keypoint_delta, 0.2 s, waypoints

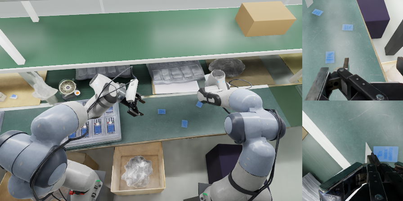R 453 1122 729, 13 97 18, -54 22 -81, 4. L -21 939 512, 70 71 -8, -11 -1 -99, 82. Camera 1221, 2 85 52, 100 -3 0

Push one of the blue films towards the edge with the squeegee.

R499507509499501499504499506 L500501501502499504501499495
